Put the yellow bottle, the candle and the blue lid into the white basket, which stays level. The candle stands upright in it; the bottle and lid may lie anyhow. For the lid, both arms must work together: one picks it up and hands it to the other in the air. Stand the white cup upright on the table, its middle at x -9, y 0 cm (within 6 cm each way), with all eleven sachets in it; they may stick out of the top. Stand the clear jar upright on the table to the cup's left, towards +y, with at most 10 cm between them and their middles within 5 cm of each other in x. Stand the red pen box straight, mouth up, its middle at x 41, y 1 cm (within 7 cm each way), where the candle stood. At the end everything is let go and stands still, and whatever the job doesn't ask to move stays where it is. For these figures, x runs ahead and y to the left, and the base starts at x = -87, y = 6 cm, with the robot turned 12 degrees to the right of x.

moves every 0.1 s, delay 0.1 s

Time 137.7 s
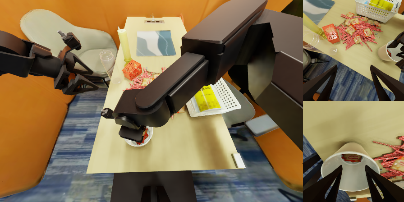C560 R486595273501600498524502597057e543522315 L447570310554579530549499413082e365521243

R499466502
R502478508502501500511
R505489514502502500511e509477499
R511496524501505498507e517478499
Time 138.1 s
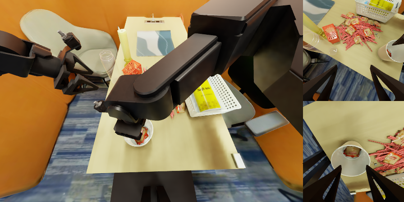C560 R486587274500600497525502597063e545516315 L447570310554579530549499413082e365521243

R513495537504507497500
R515499540502509496500
R515501539502509496500
R513501537502509497500
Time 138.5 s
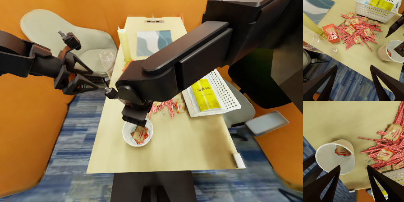C560 R491588287504600497534501594067e554512315 L447570310554579530549499413082e365521243

R514502537502508497500
R515503538502508496500e512483497
R514503537502508496500e508482497
R512504538504507497500
